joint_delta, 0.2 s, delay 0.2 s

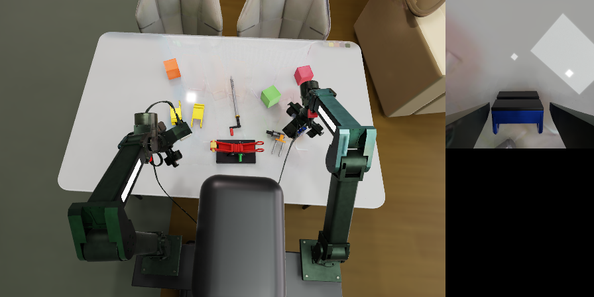R joints 3 141 108 -52 6 -127, 482 -253 43, 7 -9 -99, -78 -63 0, 72. L joints 5 90 55 -32 11 61, 348 245 151, 37 -19 -91, 82 53 23, 65. Camera 46 49 949, 34 2 -94, 3 -100 -1

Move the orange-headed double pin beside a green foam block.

R504448573377500503501 L500500500500500500501
